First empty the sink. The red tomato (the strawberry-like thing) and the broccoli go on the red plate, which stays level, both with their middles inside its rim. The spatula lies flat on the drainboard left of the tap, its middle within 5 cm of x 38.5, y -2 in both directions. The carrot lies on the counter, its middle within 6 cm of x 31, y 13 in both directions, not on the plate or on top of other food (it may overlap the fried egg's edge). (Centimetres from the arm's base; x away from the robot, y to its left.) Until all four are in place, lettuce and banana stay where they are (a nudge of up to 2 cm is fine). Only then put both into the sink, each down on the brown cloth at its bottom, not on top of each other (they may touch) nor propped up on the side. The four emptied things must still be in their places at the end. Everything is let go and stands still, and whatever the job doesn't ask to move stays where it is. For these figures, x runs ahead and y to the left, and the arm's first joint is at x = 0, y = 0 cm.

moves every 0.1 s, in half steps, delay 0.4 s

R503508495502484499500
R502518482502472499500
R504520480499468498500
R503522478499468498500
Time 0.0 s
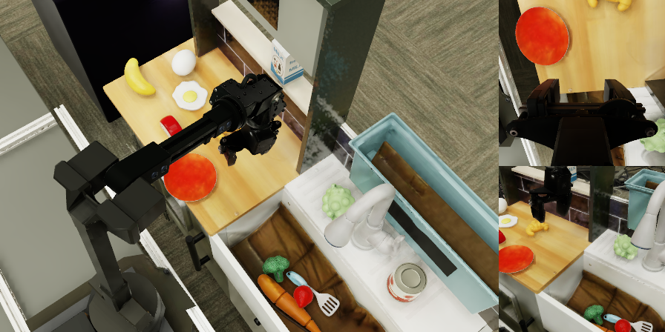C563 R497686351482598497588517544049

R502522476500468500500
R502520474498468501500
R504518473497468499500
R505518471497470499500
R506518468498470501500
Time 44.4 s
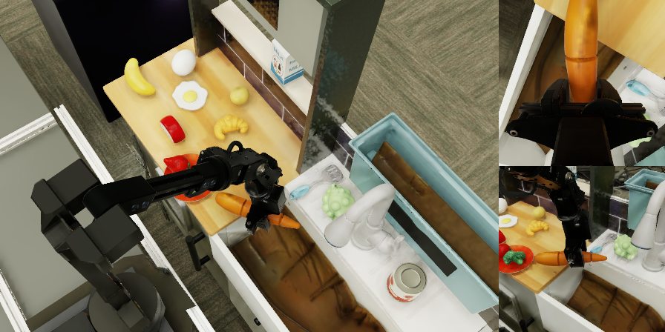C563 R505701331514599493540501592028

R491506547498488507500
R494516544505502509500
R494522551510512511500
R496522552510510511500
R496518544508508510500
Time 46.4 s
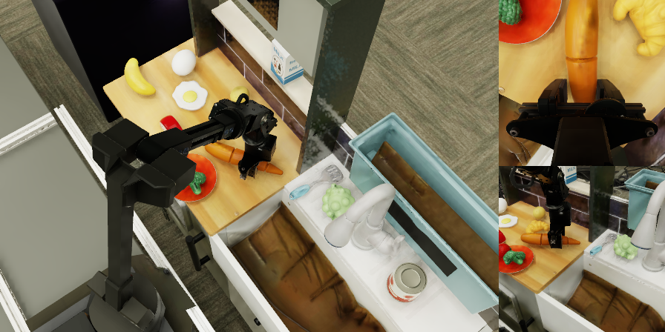C563 R500710358499600501537499593036

R501504502
hold
hold
hold
hold
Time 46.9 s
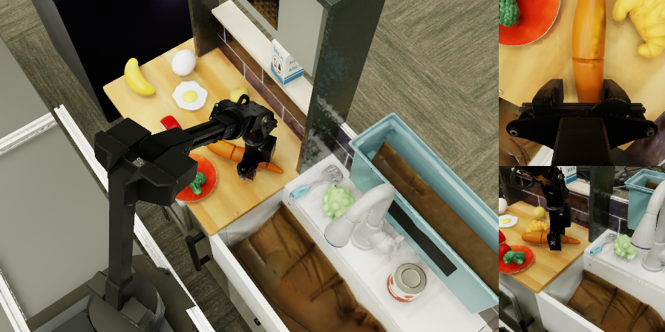C563 R500711358499600501537499593040

hold
R502482499
R501462497
R483444512503508501500
R469432527506518500500
R453446541504518501508
R442466547503514501508
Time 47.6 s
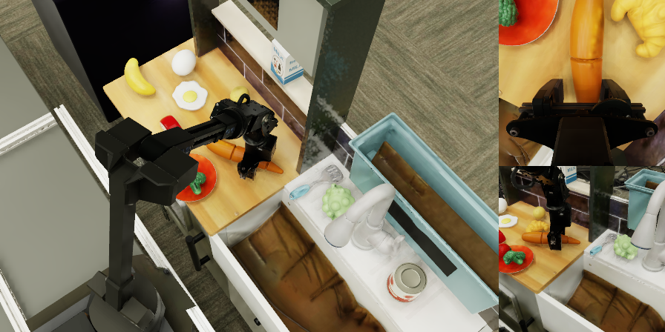C563 R500710358498600501537500593040

R445478542501512502500
R445486542498512501500
R443490545498512501500
R443492543498508501500
R441502539495508504500
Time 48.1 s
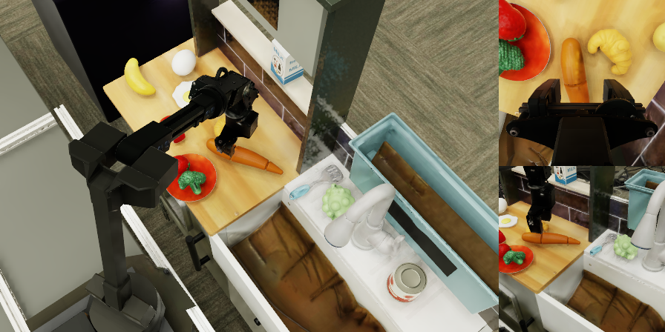C563 R491700366496600503552499585047

R440506541495510504500
R444506540496510501500
R441506539494510502500
R440504541494512502500
R444504540497512503500
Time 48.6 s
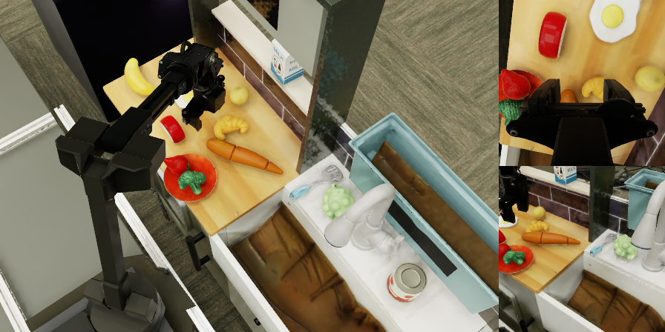C563 R478697377496600504563500577047

R443506538497510503500
R442506541494510502500
R444506540494510502500
R445508536496510499500
R451506531496510499500
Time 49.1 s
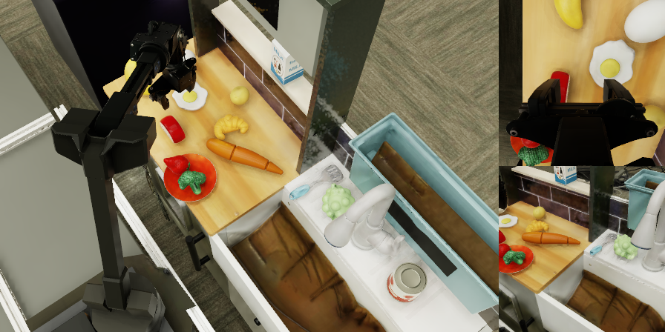C563 R464698388494600502573503568047

R456506526496508499500
R467508520496506499500
R473506513499504496500
R478504510500502494500
R482502508499500492500
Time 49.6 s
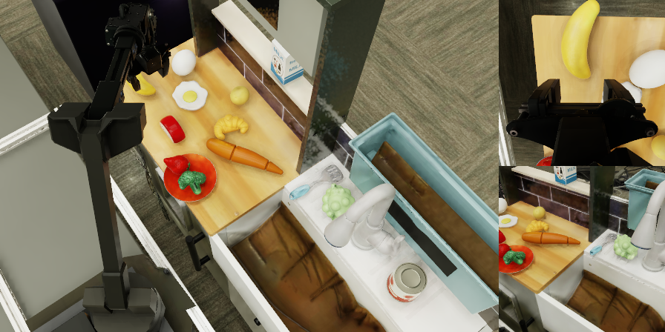C563 R451699398492600501580506559047

R485502507499500492500
R487504506498500494500
R487504504498500494500
R487502504500502494500
R489502504498502494500
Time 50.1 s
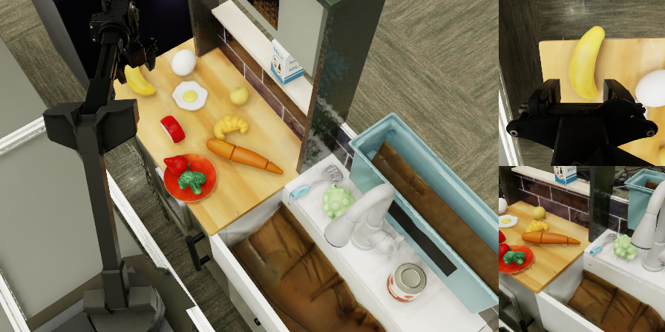C563 R445700402495600501583504556047

R494502500
hold
hold
hold
hold
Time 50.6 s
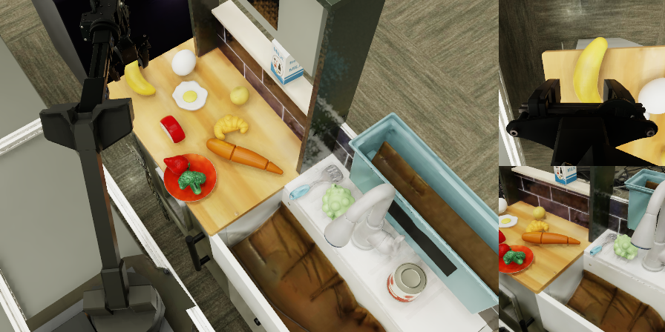C563 R442700404498600501584501555047

hold
hold
hold
hold
hold
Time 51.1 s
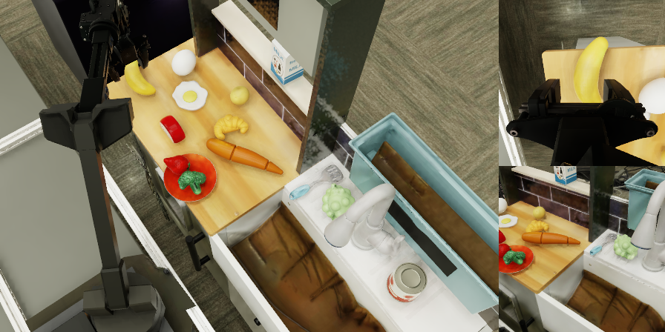C563 R443700404499600501584501555047

R508508506
R515518512500498500500
R515534506
R513544500
R510540499
R509538495
R509530497
R508526497
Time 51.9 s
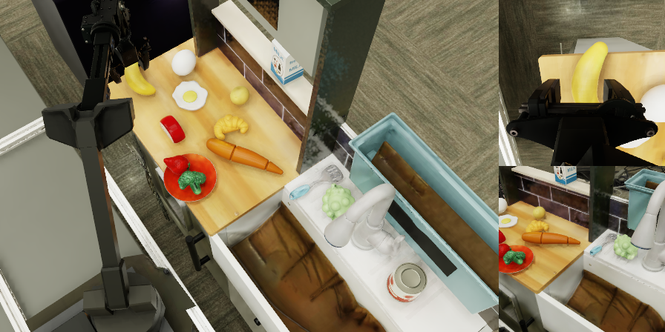C563 R442704405499600502583500555047

R508516499
R510506499
R508502499502500499494
R508502499500500500494
R508502499500500500488
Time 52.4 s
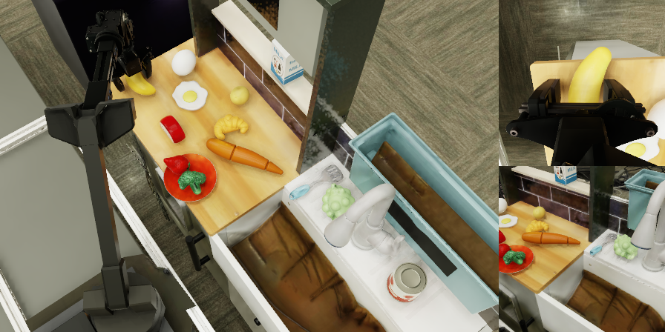C563 R442710405499600502583500555047

R509500501502500499488
R506500500500500500488
R504500501500500500488
R504500501500500500488
R504502499500500500488
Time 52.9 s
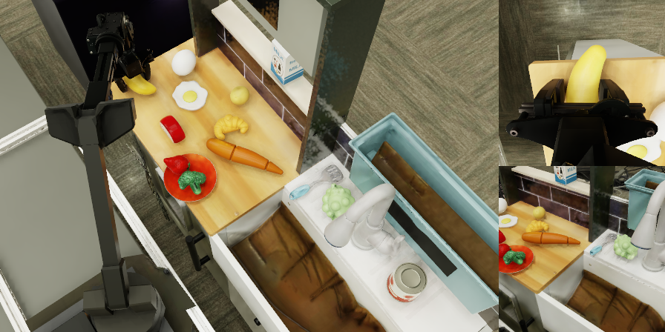C563 R443711405499600502583500556036

R500500500500500500494
R500500500500500500494
R501474502500500500494
R500450506500500500504
R500434506
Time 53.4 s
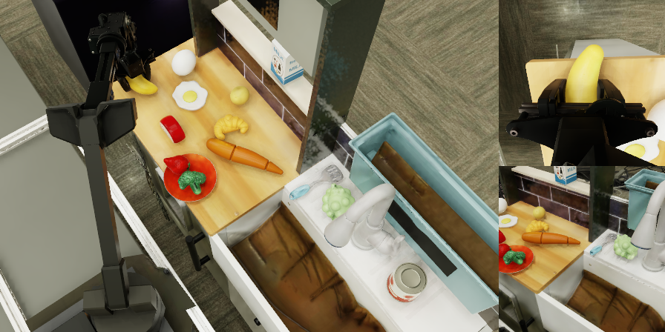C563 R443711405499600502583500556032

R501420508
R501444508
R500472506
R501490502
R501492502
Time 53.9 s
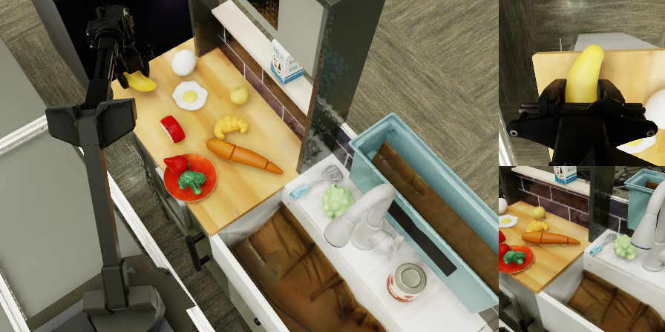C563 R443706404499600497583502556032

R500492500
R501492502
R501492502
R499494503
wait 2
R518496477505504509500
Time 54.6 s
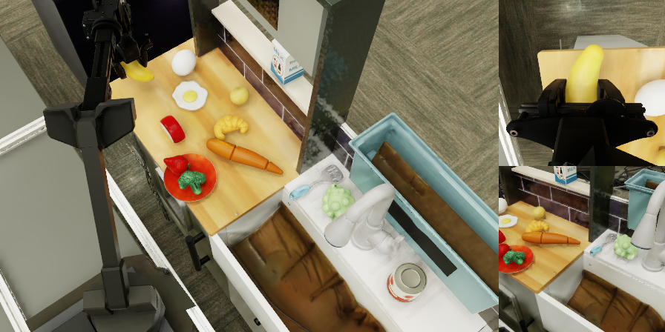C563 R444701405499600499583501556032

R535498452510506516500
R531494462504506511500
R534494463504508511500
R532500451508506518500
R541496442509508520500
R534494463506508513500
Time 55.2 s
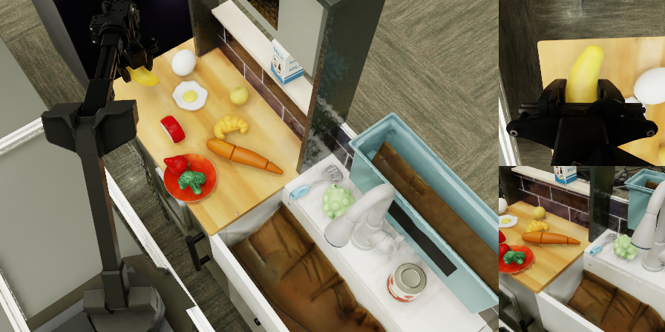C563 R448699401494600504584502554032

R534496463501504504500
R536498452
R540498442501498502500
R532498464
R531498462499500498500
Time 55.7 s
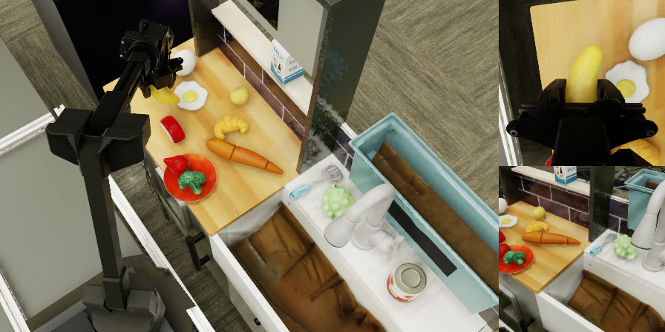C563 R457697391483598510585509552032

R536498450498494494500
R546496442495494491500
R532496464498498494500
R530498463496496495500
R537498447496492493500
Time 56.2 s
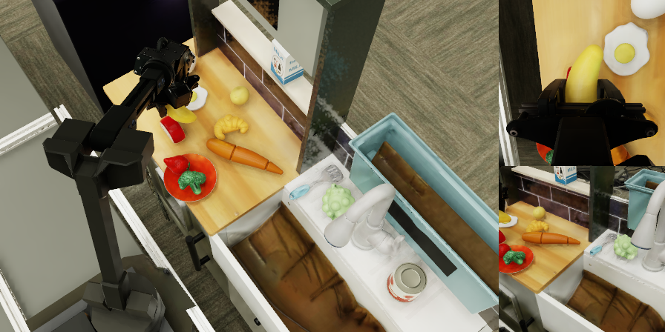C563 R465697379483598509583509555032

R547496440495494491500
R531498462496498495500
R530498463496496495500
R537498447494492494500
R546496438493494492500
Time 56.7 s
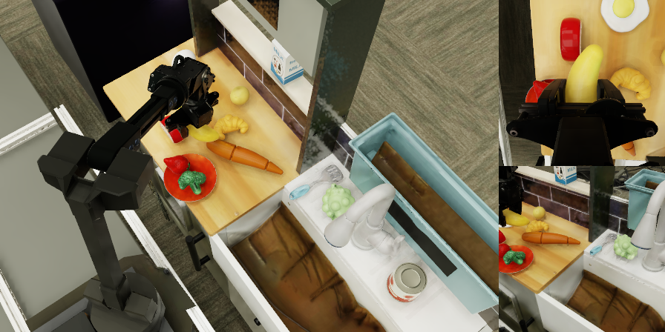C563 R476695368490599506580504560032

R531498460496498495500
R528498459496498495500
R537498447494492494500
R545498438494494494500
R529500461495498497500
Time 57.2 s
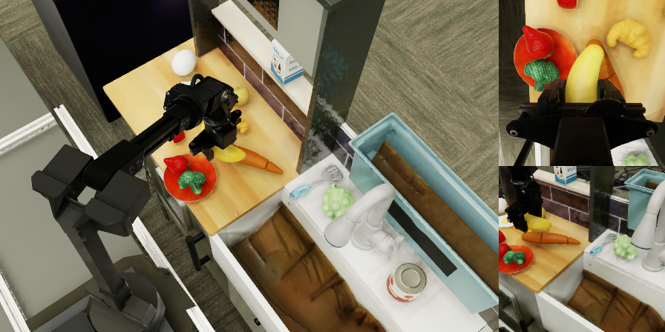C563 R486694357497600502576500565032

R528500459494496496500
R538500449494490494500
R545498438493494492500
R528500459496498495500
R525514462496498495500
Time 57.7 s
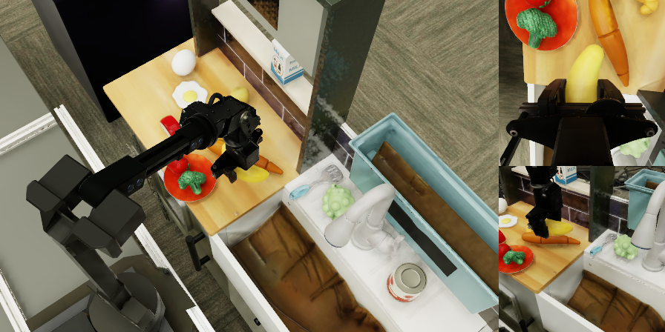C563 R495693346503600499572499570032

R533528455496490493500
R540534444493492492500
R521524463495498497500
R509540476503502503500
R507566478508500506500
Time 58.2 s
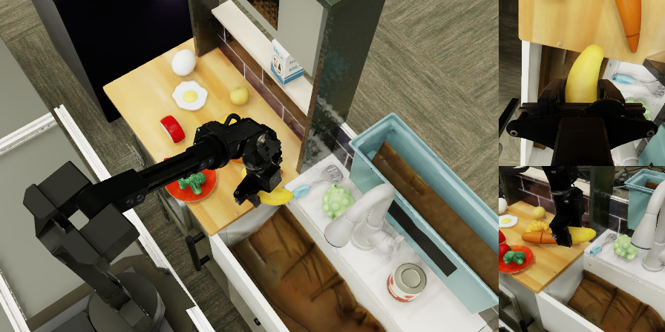C563 R504693335511599494566497575032

R505580471508504510500
R502552480505504509500
R494552489505504509500
R492568494506504506500
R486584490506504511500
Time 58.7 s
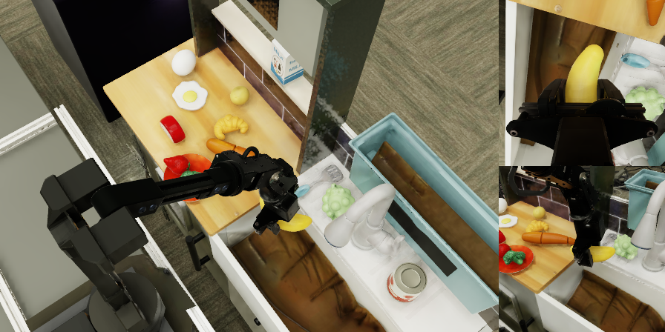C563 R511702327515599498562492578032

R486558490503502509500
R489556491503504508500
R490562495506502506500
R486564490505502509500
R488554489503504508500
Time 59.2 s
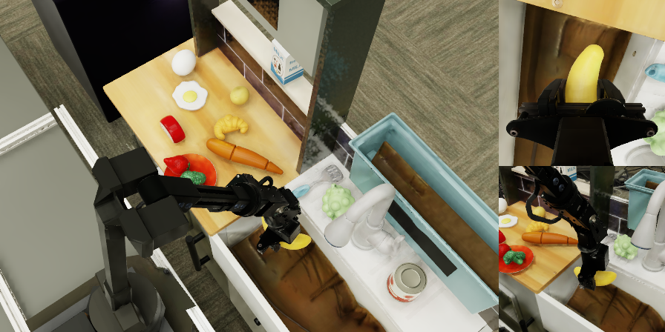C563 R511716326511599504564490576032

R489544493500504506500
R489538493
R490532495
R492526496
R492522496
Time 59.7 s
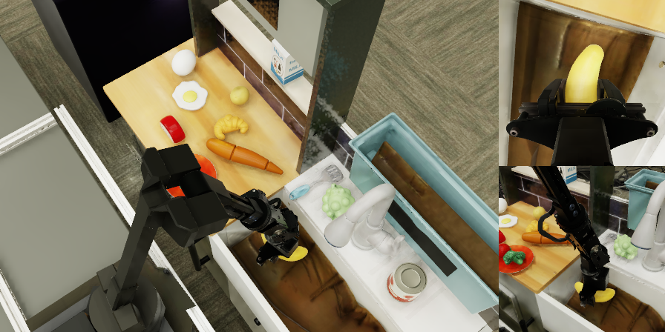C563 R511728325509599509564487575032

R494522496
R495522497
R492522496
R492516496
R492510496501502502516
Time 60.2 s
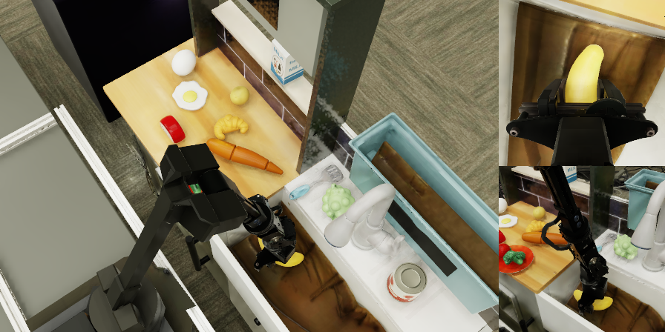C563 R510734324508599509565488575032

R492508496501502502516
R495508497499502503510
R495508497
R495506497
R495504497
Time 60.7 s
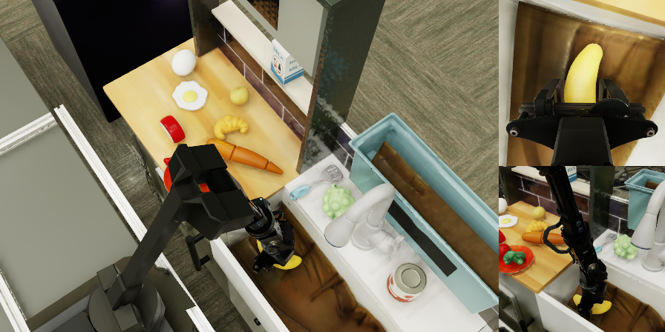C563 R509736324507599509565488575042

R497504499
hold
hold
hold
hold
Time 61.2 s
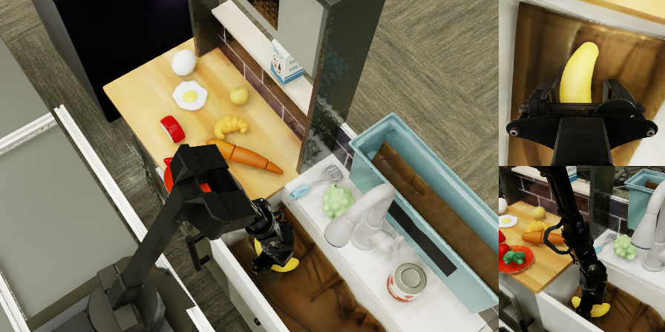C563 R509737324507599509565489575047

R499478498
R497456497
R506440504503490490500
R517432511506480479500
R517434518504476475500
R518438521504472473500
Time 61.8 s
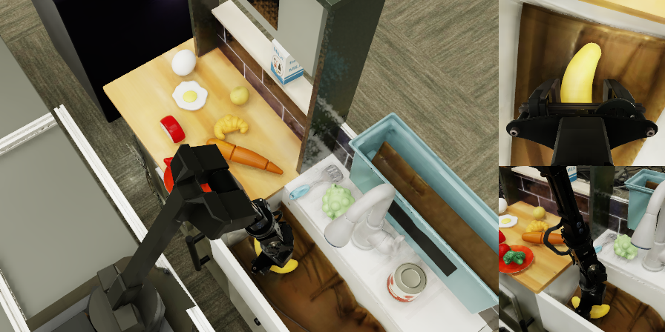C563 R509736323505600508565490575047

R520432527501470472500
R521426531501468472500
R520428529501470472500
R520432527500470470500
R513452521501468472500
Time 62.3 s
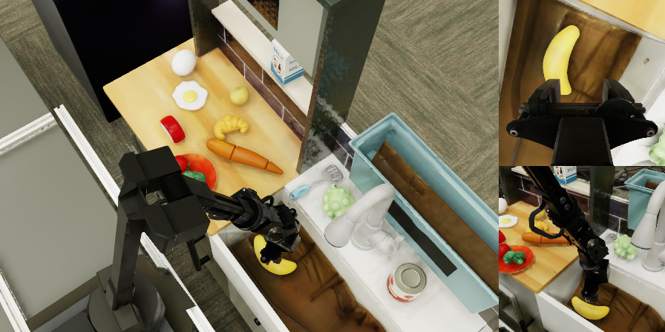C563 R513721326521597512550479584047

R507470515504468473500
R505480509506470473500
R500486506504472473500
R499488503504474473500
R501488502503472472500
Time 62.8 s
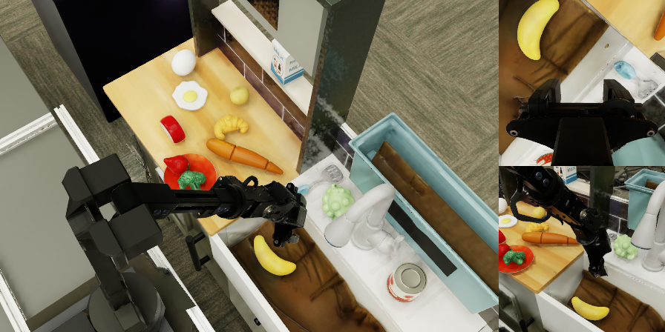C563 R518707330539590520520471594047

R501488502502470474500
R502488499504472475500
R503490497504474473500
R503492497500476470500
R501494497500478470500
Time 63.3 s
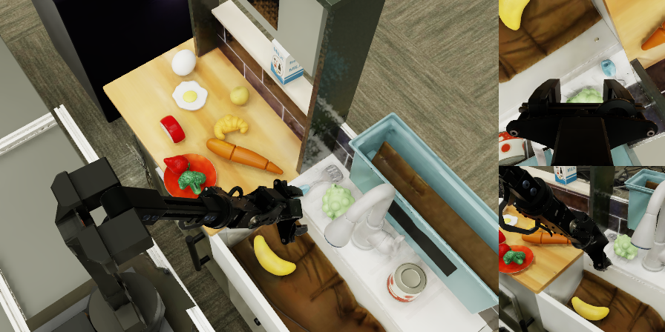C563 R518705332552578534485469594047

R503492497500482470500
R503498495497482472500
R503500495498482469500
R506500494499478473500
R509502490499474479500
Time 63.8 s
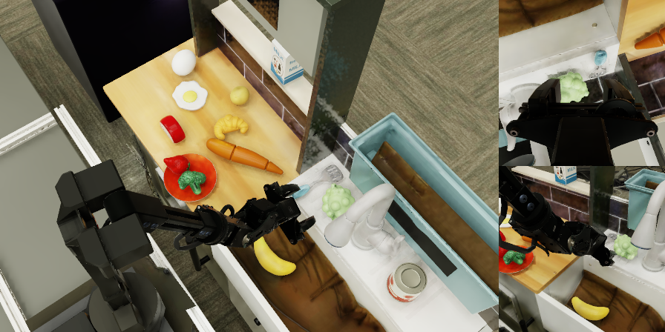C563 R519702333561561550455475586047

R520502485499474479500
R528502482501476477500
R531504479502478476500
R532504481503482478500
R526504483502488482500
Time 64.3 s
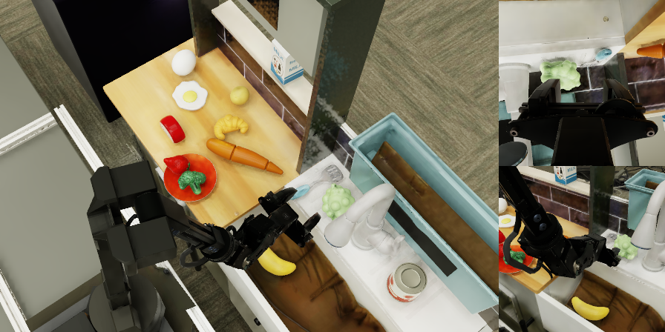C563 R520702332562546564432489573047

R521504487502492487500
R517504488500494487500
R516502490502494487500
R516502490502494489500
R516502490501492489500
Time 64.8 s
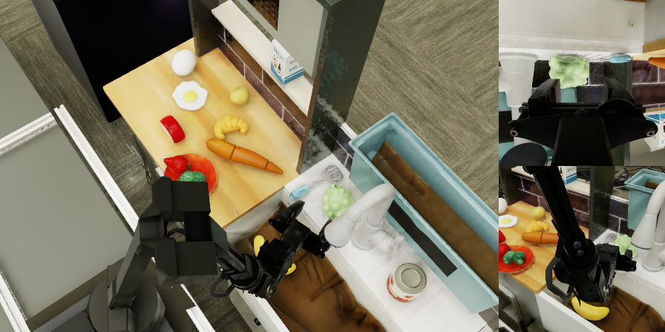C563 R525703329555534576419500559047

R516502490501494489500
R511500494499498492500
R506498498
R504496499
R504496501
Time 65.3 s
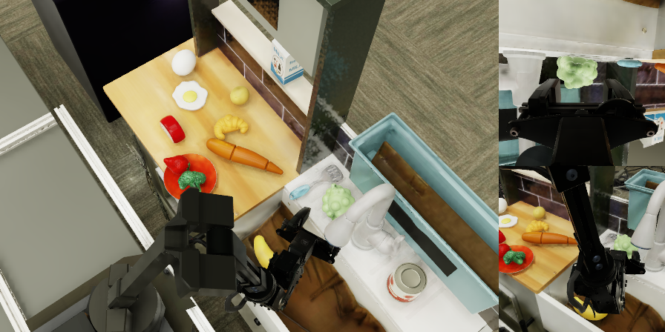C563 R528704327553528580416506553047

R504496499
R504496499
hold
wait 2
R510504516
R519510532
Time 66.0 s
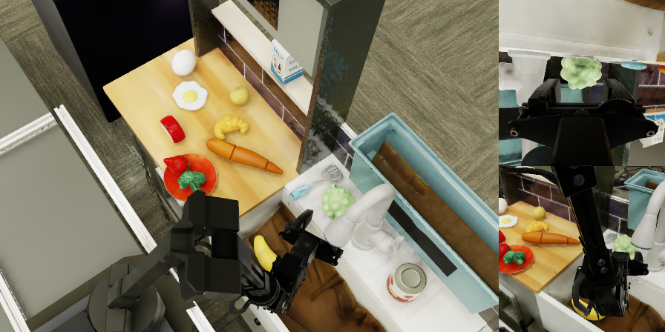C563 R529705326553527580416508553047

R522512541
R515516550
R512512540
R508508531
R502506518
R497504510
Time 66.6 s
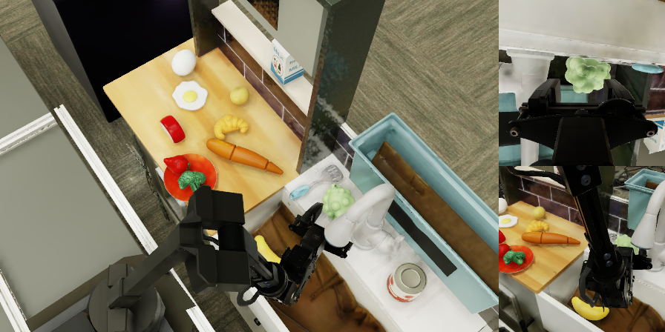C563 R534705330555525580417510554047

R496506506501500502493
R496506506501500502493
R497504505501498502486
R496504508501498504486
R497502505501500502486
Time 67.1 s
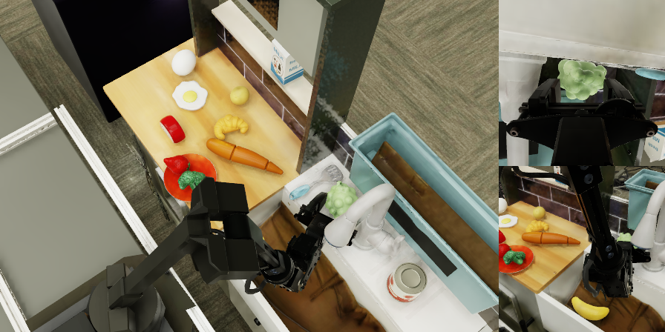C563 R536706334554525580416511553046

R497500503500498500486
R500500500500500500486
R500500500500500500488
R500500500500500500491
R500500500500500500493
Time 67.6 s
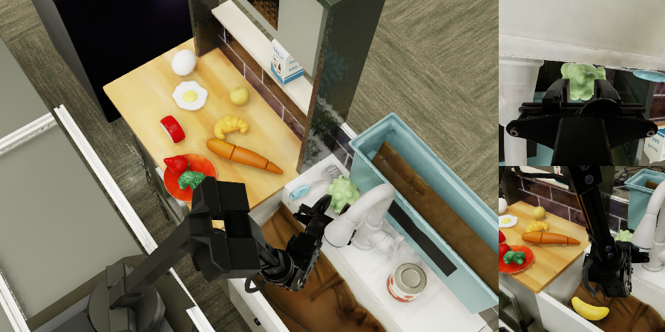C563 R536707335554526580416510553023

R500500500500500500495
hold
hold
hold
hold
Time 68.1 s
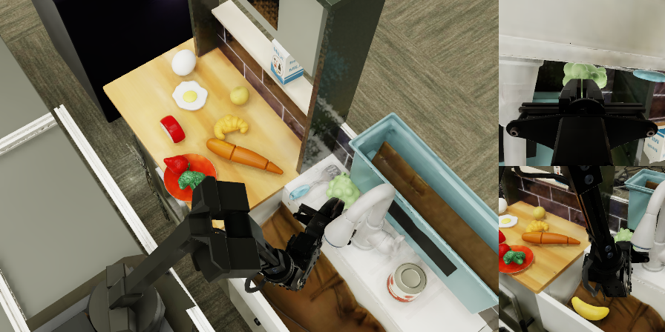C563 R536707335553526580416510553001

R492494501
R484488501
R479484501
R477478501
R482480502
R485484501
R485486501
R485486499
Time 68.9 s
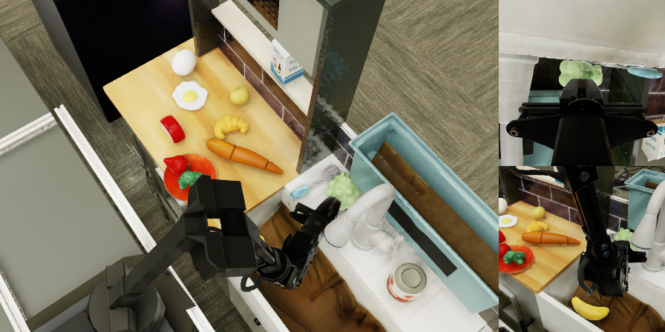C563 R533706335553526580416509553000

R487486500
R494490500
R496494499
R496494501
R498494501
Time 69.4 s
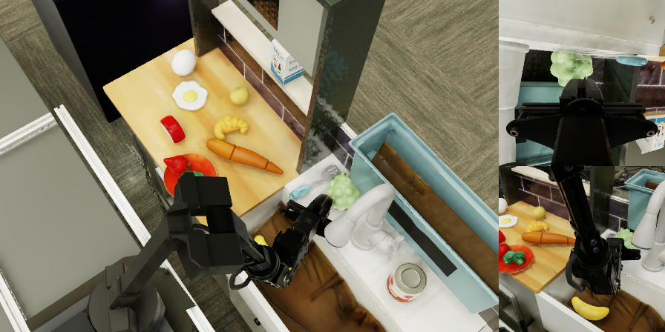C563 R530703335553526580416509553000

R496494501
R498494501
hold
hold
hold
hold
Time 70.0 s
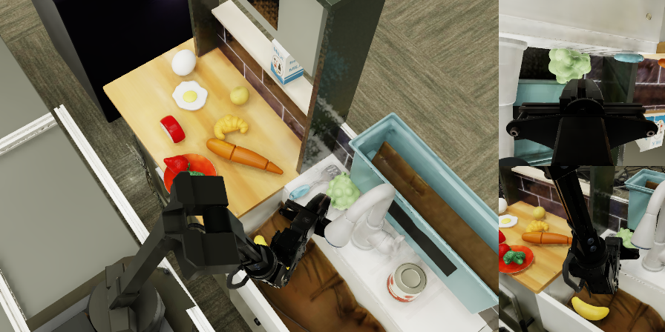C563 R529703335554526580416509553000

hold
R501506497499514503540
R503512495498528507540
R496510499498520507536
R494510502499520503516
R499512498501530502506
R497508503501518504500
R494506506
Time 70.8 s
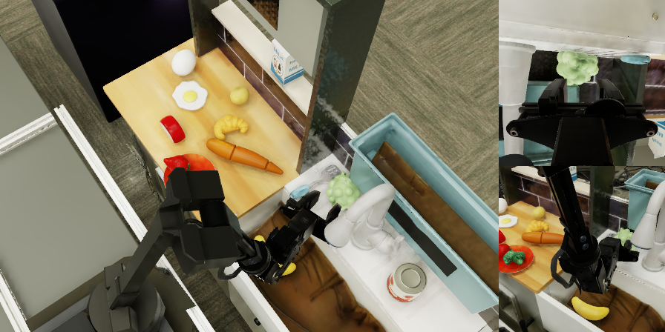C563 R530703335563527573423507564037

R498504501
R499504498
R499504498
R499504498
hold
